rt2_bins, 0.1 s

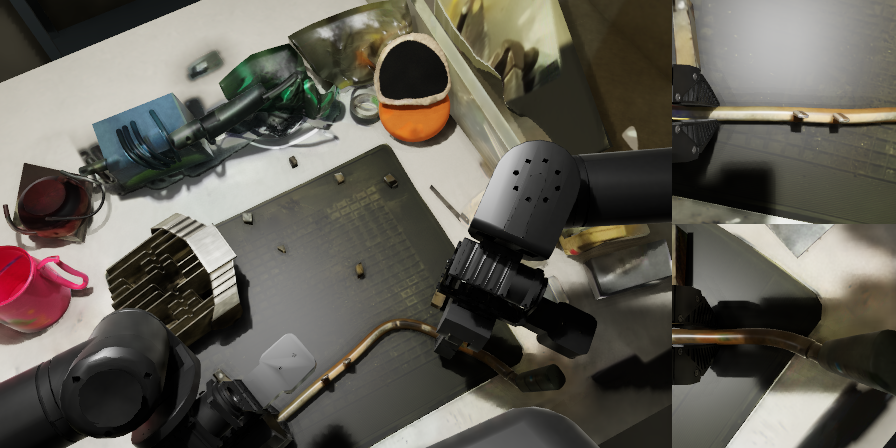R 236 -203 18, 0 0 -100, -65 76 0, 12. L 220 75 22, 5 -13 -99, -95 -32 0, 12. Camera 141 14 775, 39 -16 -90, -38 -93 0

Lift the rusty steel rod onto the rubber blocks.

0 128 128 131 128 128 128 255 128 128 131 128 128 128 255
